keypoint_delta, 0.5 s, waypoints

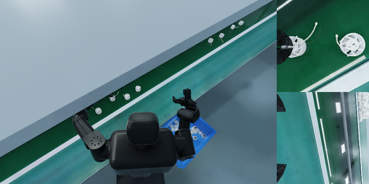R 349 1160 683, -24 57 79, 95 -4 32, 94. L -232 1252 725, 0 100 1, 5 1 -100, 2. Camera 1308, 1 85 52, 100 -1 0

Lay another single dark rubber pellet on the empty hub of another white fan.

R500500500496500499504500501 L504511500500500505501500496
